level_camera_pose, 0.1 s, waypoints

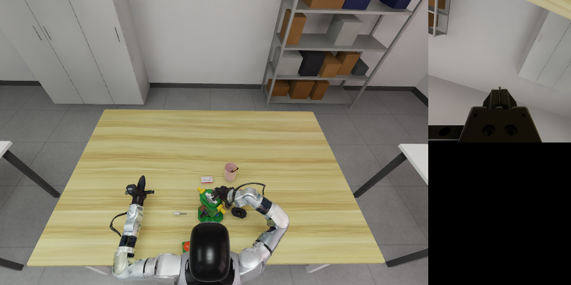R 24 863 444, -53 67 53, 70 0 71, 12. L -311 850 500, -1 -10 100, -94 33 3, 0. Camera 1116, 2 76 65, 100 -3 0
R506716361447567553570500571012 L422713375499490600406533503000

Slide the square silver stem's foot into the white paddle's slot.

R506716361448566555572499570000 L422712375500491600405532503000
